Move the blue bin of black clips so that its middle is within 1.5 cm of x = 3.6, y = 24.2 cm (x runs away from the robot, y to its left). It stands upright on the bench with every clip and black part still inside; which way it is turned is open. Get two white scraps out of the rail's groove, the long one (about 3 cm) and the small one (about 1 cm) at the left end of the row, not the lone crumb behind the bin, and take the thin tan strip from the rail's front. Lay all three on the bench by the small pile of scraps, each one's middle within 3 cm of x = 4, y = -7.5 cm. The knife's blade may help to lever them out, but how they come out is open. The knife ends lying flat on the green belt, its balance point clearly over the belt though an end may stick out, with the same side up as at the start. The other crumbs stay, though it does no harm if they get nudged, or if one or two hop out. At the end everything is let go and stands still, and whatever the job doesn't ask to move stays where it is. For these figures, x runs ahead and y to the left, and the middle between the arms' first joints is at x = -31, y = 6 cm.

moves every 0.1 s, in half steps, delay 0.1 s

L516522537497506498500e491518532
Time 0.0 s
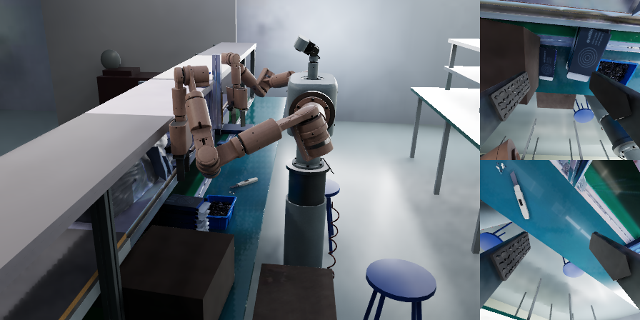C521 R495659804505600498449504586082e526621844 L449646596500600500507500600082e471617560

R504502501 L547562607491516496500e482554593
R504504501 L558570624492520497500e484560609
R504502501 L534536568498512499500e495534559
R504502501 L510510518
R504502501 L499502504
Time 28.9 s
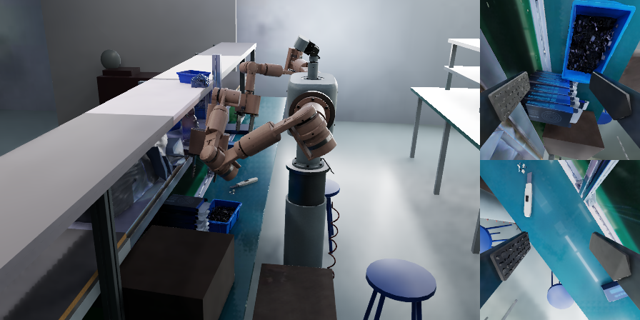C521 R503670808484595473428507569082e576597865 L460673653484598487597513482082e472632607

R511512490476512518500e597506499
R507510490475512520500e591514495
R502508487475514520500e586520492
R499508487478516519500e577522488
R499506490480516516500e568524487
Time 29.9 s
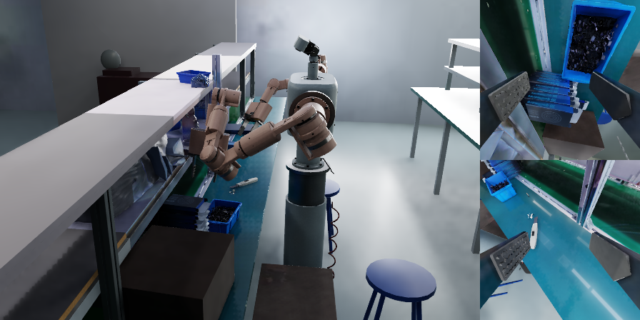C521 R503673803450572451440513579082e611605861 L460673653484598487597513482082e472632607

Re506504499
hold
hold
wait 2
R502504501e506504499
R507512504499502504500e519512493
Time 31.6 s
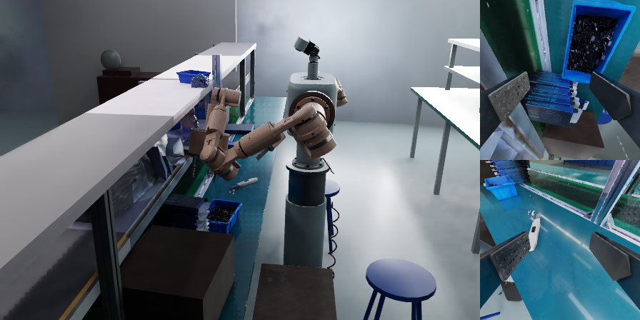C521 R512701785431549446439502579082e635638840 L460673653484598487597513482082e472632607

R495530399492496516500e503572447
R495522409494496513500e498560456
R497514428495496508500e498544467
R497506457497496505500e496526481
R497500483e497510493
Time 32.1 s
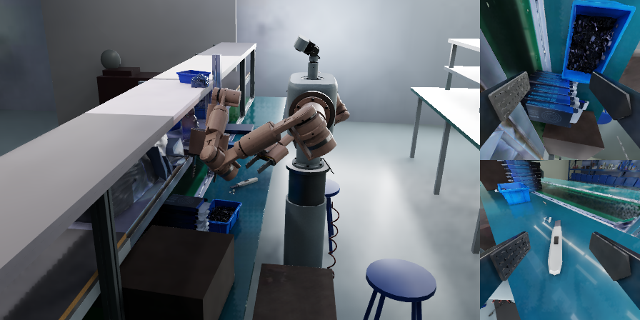C521 R512707765429539441436500577082e636652830 L460673653484598487597513482082e472632607

hold
hold
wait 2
R498508496e499506494
R493522486502500497500e488520492
R483538475504500493500e476532494
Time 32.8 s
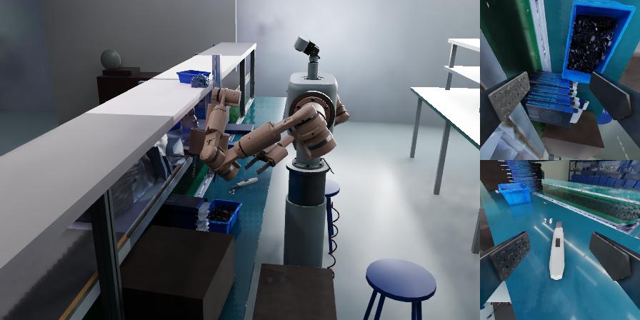C521 R511708764429540442436500577082e634655829 L460673653484598487597513482082e472632607

R474546471507500493500e463540495
R468542472508502496500e460540495
R469532477507502500500e464534496
R478520486e475522498
R489508495e488510500
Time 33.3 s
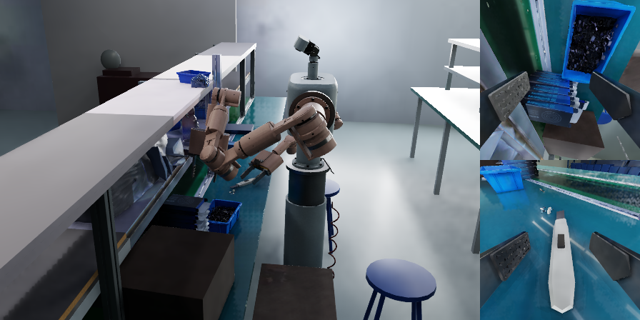C521 R505718757431546445438500578082e627663828 L460673653484598487597513482082e472632607

hold
hold
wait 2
R500500500501500498494
R500498500501500498494
R500498500502498501487
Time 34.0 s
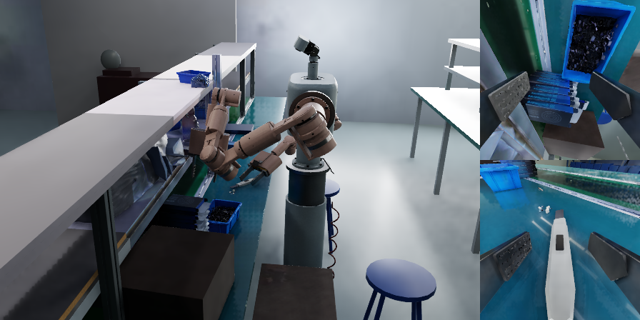C521 R504719757431547445438500578078e625664828 L460673653484598487597513482082e472632607

R500500500500500500487
R500500500500500500487
R500500500502500501487
R500500500500500500487
R500500500500500500487
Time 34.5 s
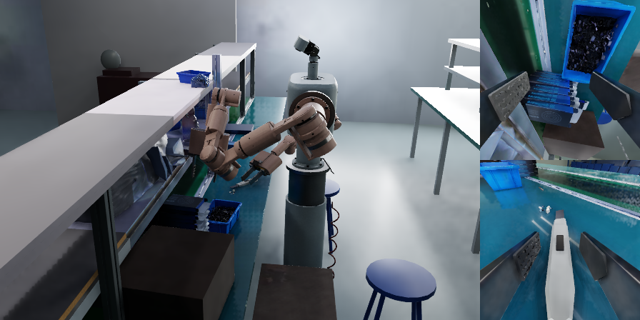C521 R504719757431547445437499578050e625664828 L460673653484598487597513482082e472632607

R500500500500500500487
R501500498500500500487
R500500500500500500487
R500500500500500500487
R500500500500500500487
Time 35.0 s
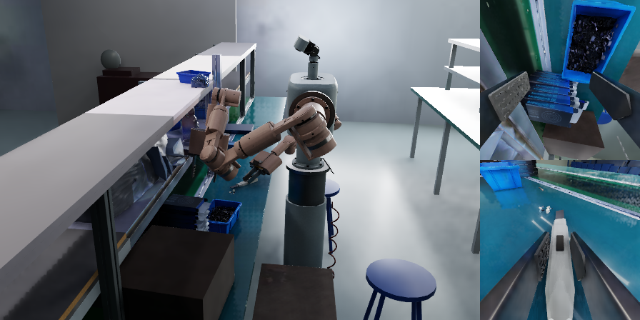C521 R504719757431547445437499578026e625664828 L460673653484598487597513482082e472632607

R500500500500500500487
R500500500500500500494
R500500500500500500494
R500492500500500500494
R500484500500500500504
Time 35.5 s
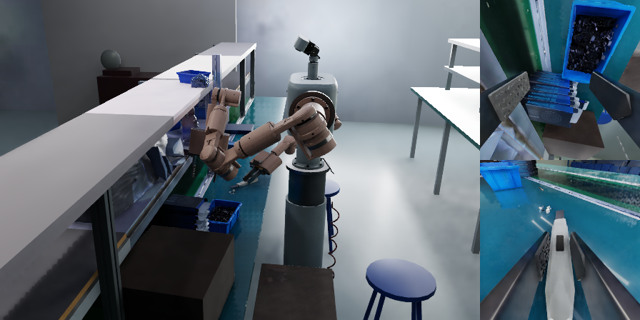C521 R504718757431547445438499578026e625664828 L460673653484598487597513482082e472632607

R496470492
R491458485
R492472490
R497492498
hold
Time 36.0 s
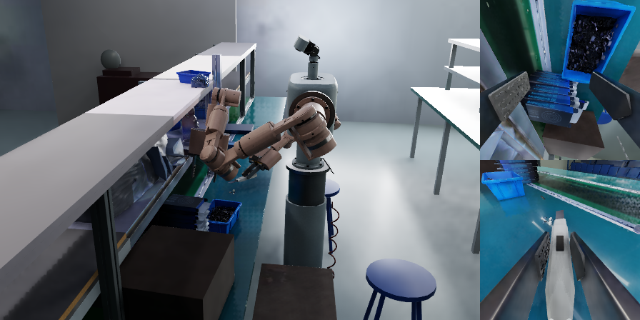C521 R503712755431547445438499578026e624664828 L460673653484598487597513482082e472632607

hold
hold
R496502499e499504497
R483504496501504503500e494516487
R466504494502508504500e489530469
R450506489501510506500e480544454
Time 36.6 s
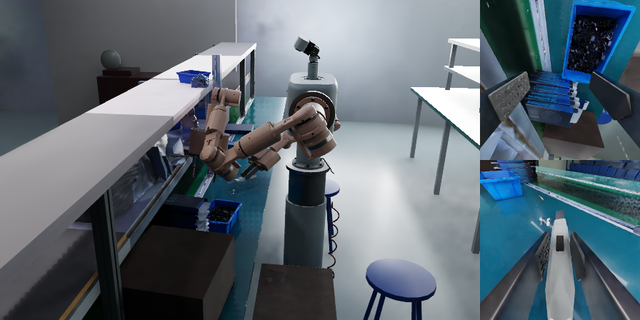C521 R501712754429547447439498579026e623667826 L460673653484598487597513482082e472632607

R435506486500512507500e473554439
R423504483501516506500e464560426
R414500482501518506500e457560417
R408496483502520508500e452558409
R408492483498522506500e447550406
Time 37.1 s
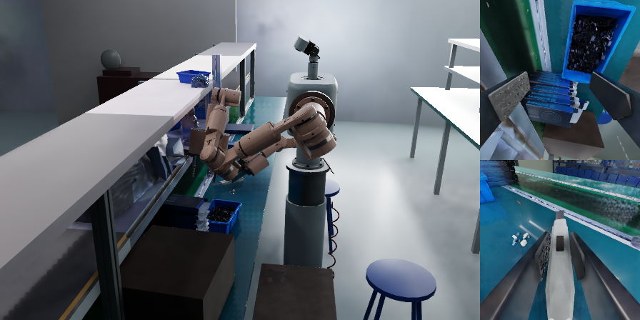C521 R482714751420544458451494587026e615680808 L460673653484598487597513482082e472632607

R409488481498522503500e441544404
R413486483498522503500e442536407
R422482485498520503500e446526412
R433482485497518501500e451518422
R447482487497516501500e458510437
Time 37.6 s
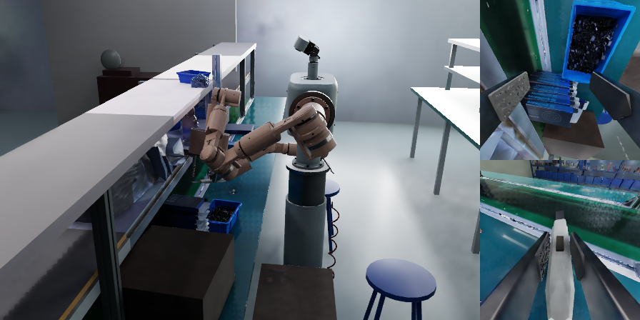C521 R460712748412541475470495595026e601690786 L460673653484598487597513482082e472632607

R462484489499512502500e470506451
R477490495499506502500e483502472
R491496496e493500488
hold
hold
